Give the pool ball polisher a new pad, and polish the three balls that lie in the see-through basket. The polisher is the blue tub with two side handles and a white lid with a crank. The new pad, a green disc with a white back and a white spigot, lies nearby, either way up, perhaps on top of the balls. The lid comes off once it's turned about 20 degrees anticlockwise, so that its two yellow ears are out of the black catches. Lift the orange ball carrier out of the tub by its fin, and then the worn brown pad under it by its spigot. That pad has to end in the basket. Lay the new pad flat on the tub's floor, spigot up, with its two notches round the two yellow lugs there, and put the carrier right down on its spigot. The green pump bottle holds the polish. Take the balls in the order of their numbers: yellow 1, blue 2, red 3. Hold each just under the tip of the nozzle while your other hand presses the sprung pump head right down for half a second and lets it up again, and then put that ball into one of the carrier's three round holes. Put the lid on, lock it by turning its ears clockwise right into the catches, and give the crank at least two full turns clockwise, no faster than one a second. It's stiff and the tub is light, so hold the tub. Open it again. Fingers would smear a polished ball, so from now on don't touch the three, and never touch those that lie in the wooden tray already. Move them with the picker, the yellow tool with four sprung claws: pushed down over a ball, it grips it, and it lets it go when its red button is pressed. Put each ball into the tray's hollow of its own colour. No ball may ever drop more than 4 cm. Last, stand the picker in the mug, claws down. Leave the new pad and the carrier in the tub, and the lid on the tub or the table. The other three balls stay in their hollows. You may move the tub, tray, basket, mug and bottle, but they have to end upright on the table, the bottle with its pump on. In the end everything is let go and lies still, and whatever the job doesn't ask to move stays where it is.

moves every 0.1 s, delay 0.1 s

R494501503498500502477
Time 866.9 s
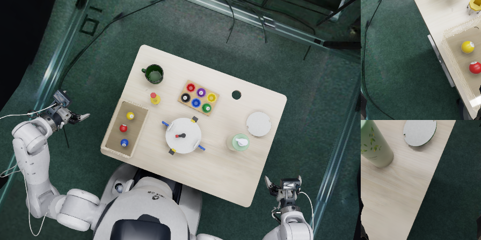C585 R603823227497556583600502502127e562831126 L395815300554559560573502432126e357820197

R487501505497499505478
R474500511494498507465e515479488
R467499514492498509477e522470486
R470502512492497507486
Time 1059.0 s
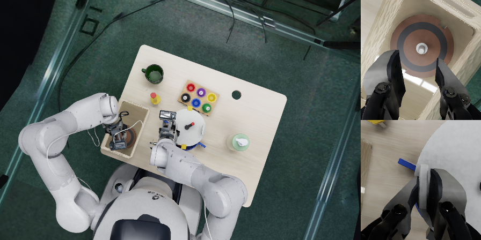C585 R488846278508582557599501485009e533739216 L428856264509588454402501482034e392736259

R498502487501501501492e491492495
R501510491
R502514489501502500492
R501512491
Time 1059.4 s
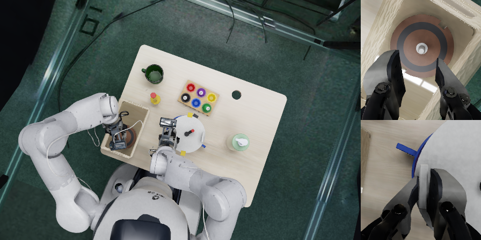C585 R487847272508581558599502483009e531737215 L428856264509588454402501482034e392736259

R500510492500501500492
R501505496
R501505498
R501505500501501500492
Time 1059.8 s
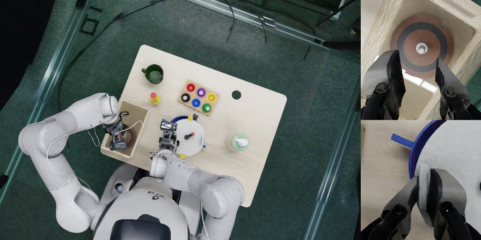C585 R488851270509581558598503482009e531739216 L428856264509588454402501482034e392736259

R500506499
R500505499
R500505499e504508505
R501505500e505509505
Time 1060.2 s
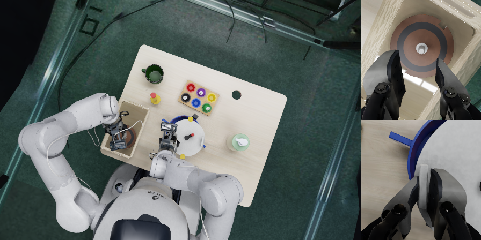C585 R488853269509581559598502481009e530741217 L428856264509588454402501482034e392736259

R499503500500501500492
hold
R498498502
R498498502
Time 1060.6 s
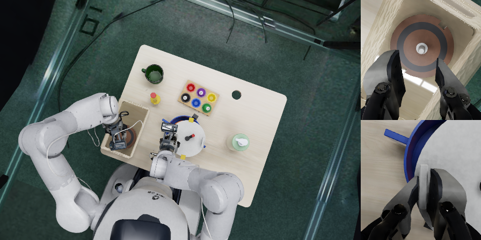C585 R488855268510581558598502480009e531743219 L428856264509588454402501482034e392736259

R498498502
R498498501
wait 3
R499500502
R498500504
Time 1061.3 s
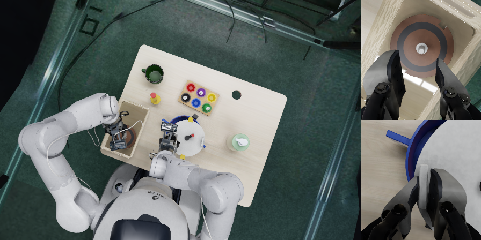C585 R488855269510580558598502480009e531743219 L428856264509588454402501482034e392736259

R498500505
R498500505
R498501505
R498501505499501500492
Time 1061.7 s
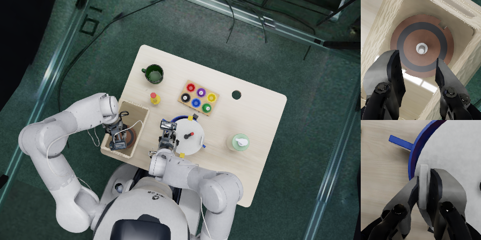C585 R487854271510580559598502480009e530743219 L428856264509588454402501482034e392736259

R498501505
R498501505
R497501505
R497501505
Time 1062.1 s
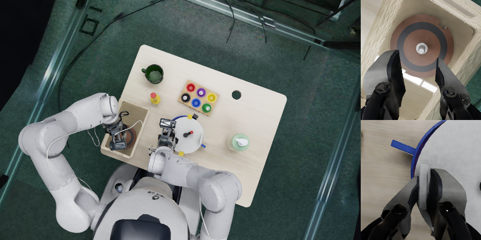C585 R486855273511581558598502479009e529744220 L428856264509588454402501482034e392736259

R498501505
R498501504499500499492
R499503504
R499504504
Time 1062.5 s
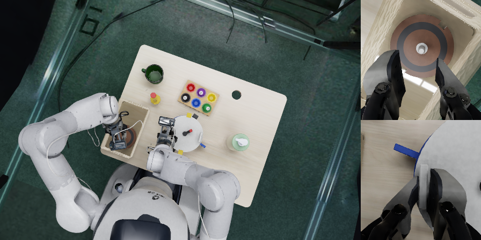C585 R485855275511581557598501479009e528744220 L428856264509588454402501482034e392736259

R499505503
R501504502
R502505501e503507503
R503506501e503508504
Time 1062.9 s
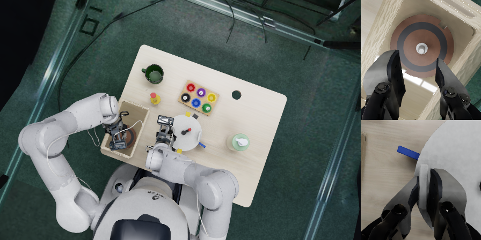C585 R484856276511581557598501479009e528746221 L428856264509588454402501482034e392736259

R502507500
R501505500
R502506500
R503507501
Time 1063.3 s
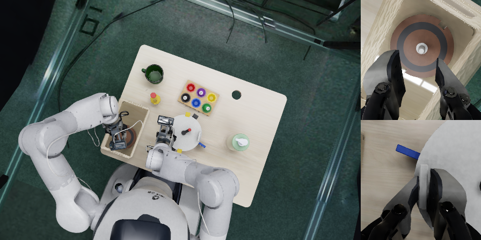C585 R484858275511581557598501479009e528748222 L428856264509588454402501482034e392736259

R503507501
R503506501
R502506500
R503506500
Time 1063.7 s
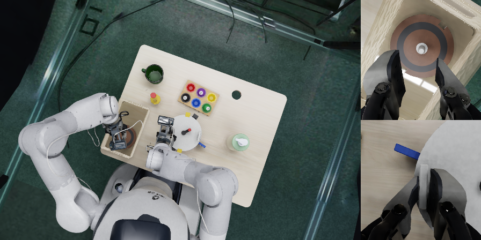C585 R484860276511581557598501479009e528749223 L428856264509588454402501482034e392736259

R503507500
R503506501
R502506501
R502506501
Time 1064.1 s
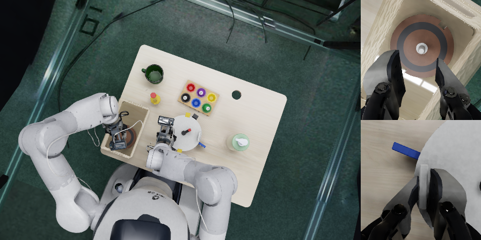C585 R484862275511581557598501479009e527751223 L428856264509588454402501482034e392736259

R503507500
R503506501
R503504501
R502503500
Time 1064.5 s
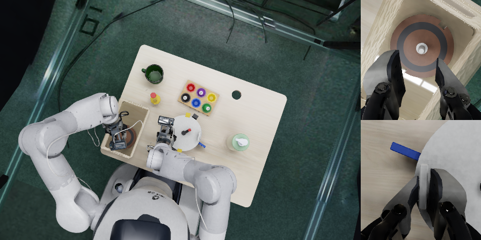C585 R484864276511581557598501479009e527752224 L428856264509588454402501482034e392736259

R502503500
R502502500
R502502499
R502502499
R502502499
R502502499
R502502499
R503502501500503500492
R503502502500505500492
R504502504500508499492
R504502506499511499492
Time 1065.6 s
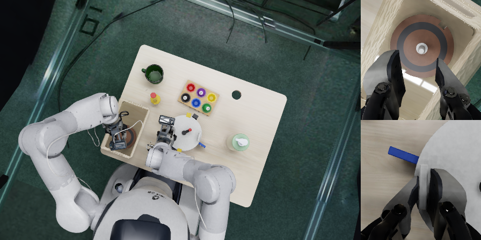C585 R485864276513581558597502476009e526753224 L428856264509588454402501482034e392736259

R504502507499513500492
R504502507500514501492
R504502507500514500492
R503502507499514500492
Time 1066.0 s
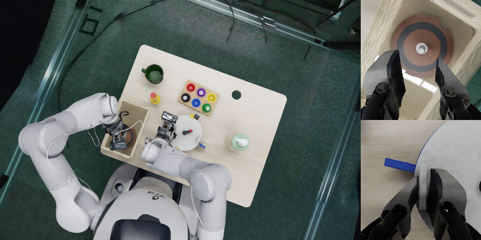C585 R487864280525580554590501457009e523755225 L428856264509588454402501482034e392736259

R503502506499513501492
R504502506499512501492
R504502504500509500492
R503502503500507500492
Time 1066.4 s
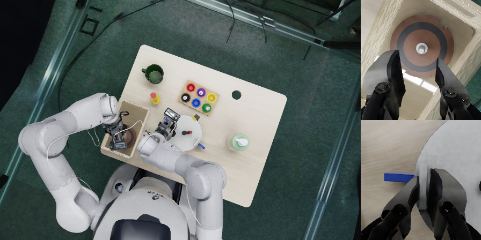C585 R489864282534581548581501441009e520758226 L428856264509588454402501482034e392736259

R502502501500503500520
R502502500499501500520
R502502499499500500516
R502501500
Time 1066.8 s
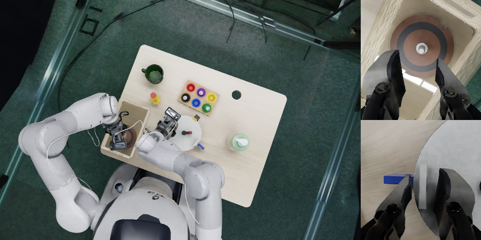C585 R489864283535581547579501438026e518759226 L428856264509588454402501482034e392736259

hold
R502501500
R502501500
R502498500
R502495500
R501486500
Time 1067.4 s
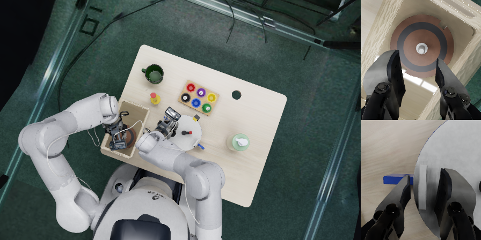C585 R489864283536581546579501438027e519758226 L428856264509588454402501482034e392736259

R499478499
R498471500
R498469500
R498475500
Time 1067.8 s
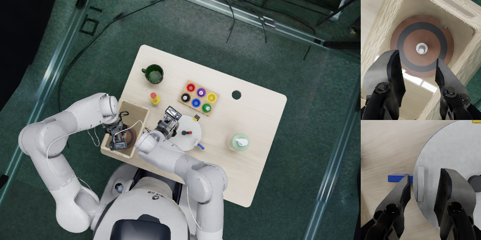C585 R490857283536581546578500438027e520754225 L428856264509588454402501482034e392736259

R498482500
R498491500
R498496500
R498499499
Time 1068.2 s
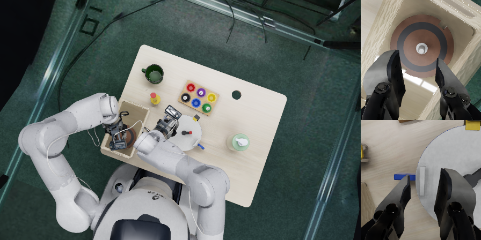C585 R490850283536581546578501438027e521749223 L428856264509588454402501482034e392736259

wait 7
R501499500501497500500 L502499500500498500500
R503497500501494500500 L504497501499495499500
R509495499502489500500 L509493503498490498500
R513493498502484500500 L513490506497485498500
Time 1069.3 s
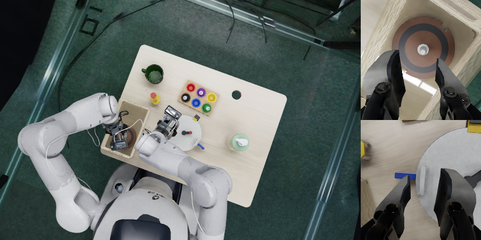C585 R490849283532580550583502444027e525748222 L429856264512587453403501477034e391736259

R519493493502482500505 L518483510497483497500
R523493491502481501505e532477481 L520479512498483497500
R526495489502482501500e526475478 L523475514498484497500
R532496489503484498500 L524474514498485498500
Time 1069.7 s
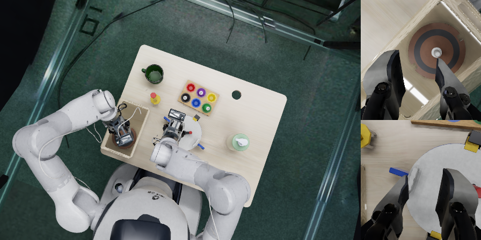C585 R496845282515579560595506468031e537742217 L436849267527584453411503454034e387736257

R525499490502489498500 L519479512499489498500
R523502489501490499500 L519479510499490498500
R522502489502488500500 L523477510498489499500
R526503487501488500500 L525475511499490499500
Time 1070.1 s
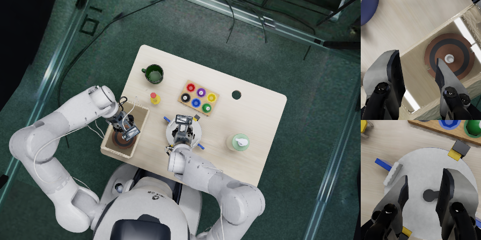C585 R504844278503576565599506488031e546737210 L445840270537582456421502439034e387733255

R525505486501488499500 L526476510500491499500e518484495
R525505485502488499500 L528477509499491499500e522482495
R524506484501489499500 L526479509499492500500
R524508483501489499500 L528481507500492500500
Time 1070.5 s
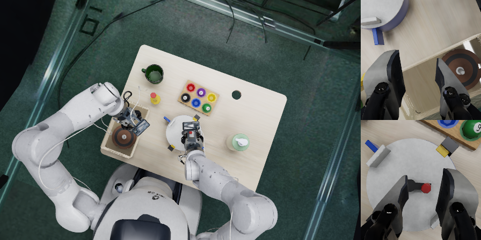C585 R511845273490574567600507507031e554734203 L456830274545580459431502428034e392727253

R523509483502488499500 L532482505500493500500
R524510482502489500500 L532483502499494500500e529485494
R523511482501489500500 L533487501500495500500e533487494
R521512482501488499500 L533490501500495501500
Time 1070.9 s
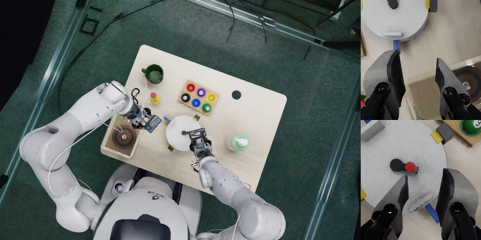C585 R517848267477571566596506527031e559733198 L469823275550578463439501421034e401723252

R520512482502489499500e514505492 L533492500500496501500
R519514482502489500500e516508494 L534495497500497501500
R517515481502489500500 L536499495501497501500
R518516482501489500500 L535502494501498501500
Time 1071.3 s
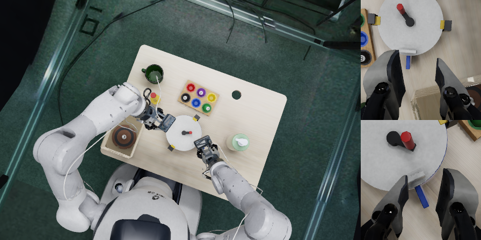C585 R522851260464568564589505545031e564735195 L483820275552578466445500417034e412720250

R516516482501488500500 L533508492
R516517482502488499500 L532514491500499501500
R514517482502489499500 L531516490
R512517484502490500500 L528521491501501502500
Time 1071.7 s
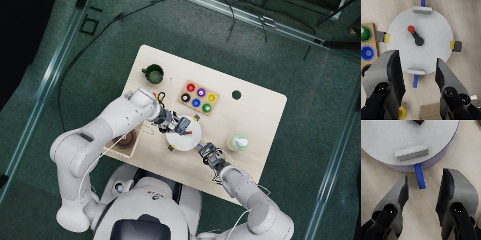C585 R526856253452566558579503561031e567738196 L496824272552579467447500415034e424722249

R510516486502489500500e511515502 L525526491501502502500
R509515487501489499500e511514501 L523527491
R508511492501493499500 L517526493501502502500
R506507496501497500500 L511524495501502502500
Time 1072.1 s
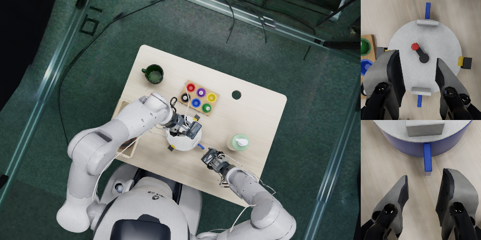C585 R529861247444564552568501573031e571743197 L506833269550580468446500416034e433727250

R504506497500498500500 L507521496501502501500e505515509
R503505497500498499500 L506517497e501513509
R503504497 L506513496
R503503497500499500500 L504509498500501500500
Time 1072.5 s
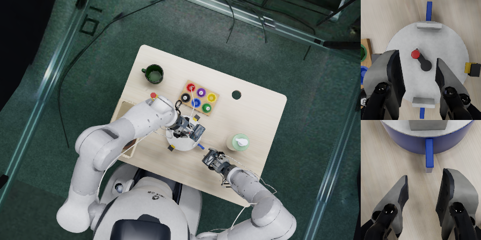C585 R529863247442564550566500576031e571745198 L509840268548581468444500417034e437732253

R503503498 L502508498
R503503499 L502507499
R503502499 L502507498
R503502499 L502507499500501501500
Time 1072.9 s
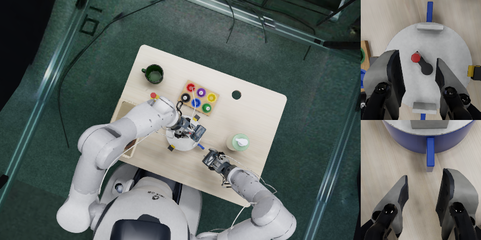C585 R529863246441564550565500576031e572745198 L510843267548582468444500417034e438734254

R503502499 L501506499
R503502499 L501506499
R502502498 L500506499
R502502498 L500504499
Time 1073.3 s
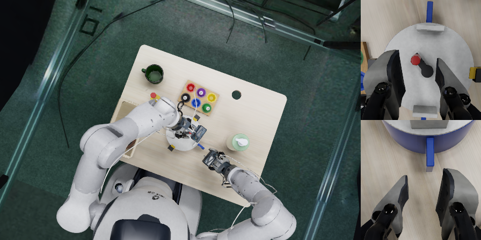C585 R529863246441564550565500576031e572745198 L510845267547582467443500418034e439736254

R502501499 L500502500
R502501499
R502501499
R501501499
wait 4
R500503503 L500506502
R500505506500499499500 L500511504
R495509512 L500521504
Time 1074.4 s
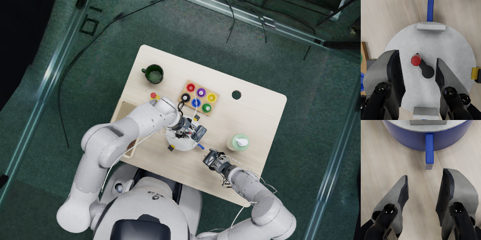C585 R530864246442564550565500576031e572746199 L510847268547582467443500418034e439737255

R490512517500498500500 L501527504500501500500
R486514516 L500528501
R484515514 L501525500
R485513511 L500517500
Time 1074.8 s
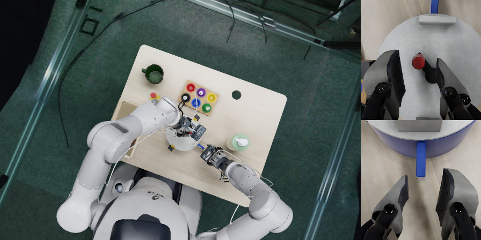C585 R527869252441565549564500577031e571751203 L510857269546582467442500419034e441744258

R487510509 L500510500
R491506507e502509503 L501503500
R493503505e503506501
R496500504501500501468 L501500500500500499466
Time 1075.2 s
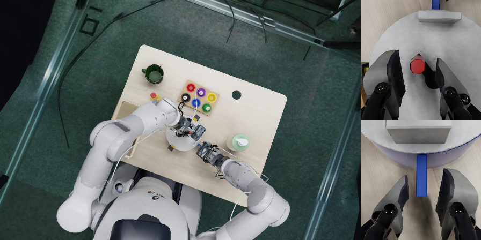C585 R523873254441565548564500577031e570755206 L510861269546582467442500419034e442748259

R497500502501500500468 L501500500500500499466
R498499502500500500480 L500500499500499500477
R498499502500500500489 L500500499500499500485
R499499502500500500489 L499500499500500500485
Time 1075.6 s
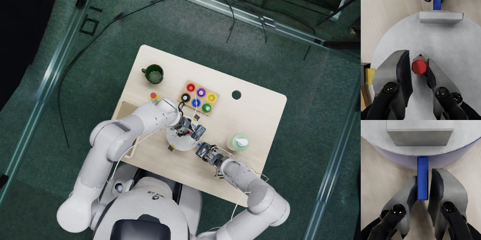C585 R523874255441565549564500577011e571756206 L510861269547582468443501418015e442748259

R499499502500500500489 L499500499500500500485
R499499502 L500498494
R499499502 L500497490
R499499502 L496498482
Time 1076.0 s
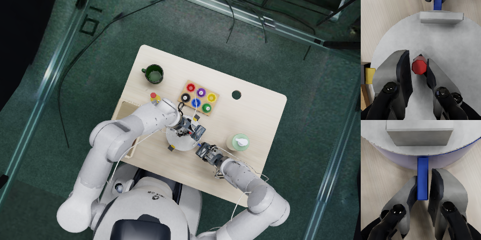C585 R523874255441565548564500577011e571756206 L510861269547582469443501418015e442747258

R499499502 L492498477
R499499502 L485498479
R500499502 L480498483
R500499502 L477498491
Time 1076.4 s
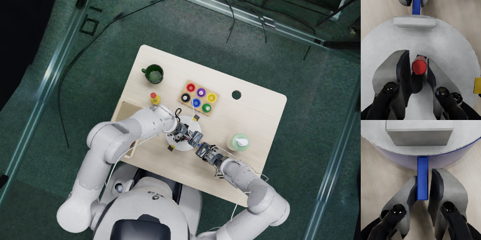C585 R523874255441565548564501577011e571756206 L507861263547583469443502418015e441743257

R500499502 L476498497
R500499502 L478498505e481498507
R500499502 L480498510e481500508
R501499502 L486498516
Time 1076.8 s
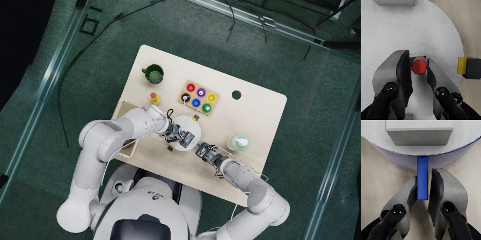C585 R522873255441565548563501577011e570756206 L497860263547583468442501418015e436741259

R501499502 L490499520
R501500502 L497499525
L502499527
L510500525
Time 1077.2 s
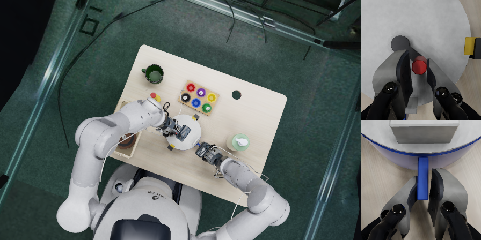C585 R522873255441564549564500577011e570756206 L495860269546582467442500418015e433743261

L516499522
R499500498 L522499515
R499499498 L526498508
R498499499 L528498498
